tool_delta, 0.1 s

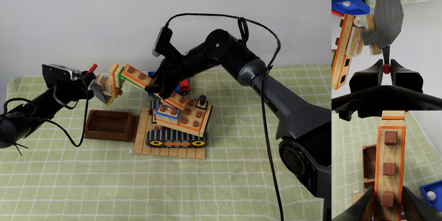R -64 502 407, -73 67 13, 23 6 97, 33. L -253 521 459, 43 31 85, -90 11 42, 11. Camera 711, -4 84 54, 100 5 0

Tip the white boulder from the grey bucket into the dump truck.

R514484497505503486494 L501502490496498492495
